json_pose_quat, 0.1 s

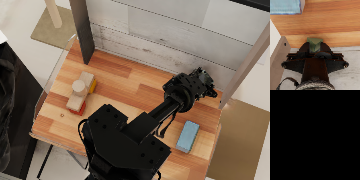R 397 -119 22, 41 -3 -91, 8 100 0, 28. Camera 69 -92 782, 34 12 -93, 34 -94 0
{"arm": {"position": [0.397, -0.119, 0.022], "rotation": [0.209, 0.038, 0.977, -0.009], "gripper": 0.028}}

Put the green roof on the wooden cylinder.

{"arm": {"position": [0.391, -0.116, 0.022], "rotation": [0.204, 0.034, 0.978, -0.008], "gripper": 0.021}}
